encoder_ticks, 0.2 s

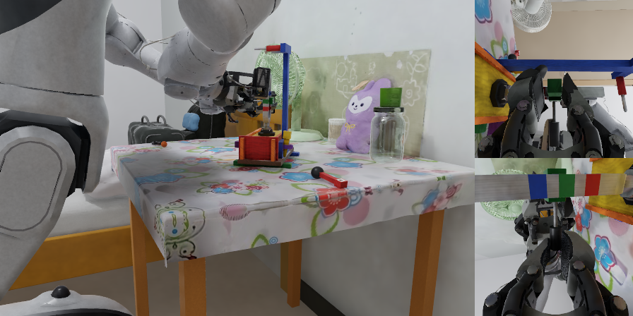R joints -36 -65 -10 -102 53 -3 -55, 411 82 158, 83 49 -27, -19 -20 -96, 12. L joints 48 -59 -31 -56 -52 -29 -48, 484 71 157, 35 -94 -2, 1 -2 100, 16. Camera -22 -813 207, 41 89 -20, 91 -42 0
1639,1306,1938,892,2651,2014,1423,12,2591,1378,1699,1406,1453,1714,1498,16

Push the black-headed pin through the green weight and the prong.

1639,1305,1939,893,2650,2014,1419,0,2591,1379,1699,1406,1453,1714,1498,1
